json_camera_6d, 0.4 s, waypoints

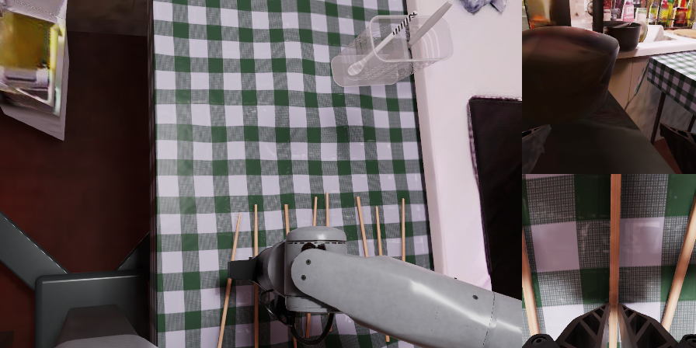R -5 155 870, -31 15 94, -95 -4 -31, 5. L -582 18 527, 20 -83 53, 91 36 21, 83. Camera 857, 31 -15 -94
{"right": {"position": [-0.005, 0.155, 0.870], "rotation": [0.005, 0.987, -0.158, -0.951, -0.044, -0.307], "gripper": 0.005}, "left": {"position": [-0.582, 0.018, 0.527], "rotation": [0.362, -0.437, -0.823, 0.910, 0.355, 0.212], "gripper": 0.083}}

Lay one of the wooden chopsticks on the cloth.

{"right": {"position": [0.005, 0.150, 0.840], "rotation": [0.005, 0.988, -0.155, -0.951, -0.043, -0.306], "gripper": 0.000}, "left": {"position": [-0.582, 0.018, 0.527], "rotation": [0.362, -0.437, -0.823, 0.910, 0.355, 0.212], "gripper": 0.083}}
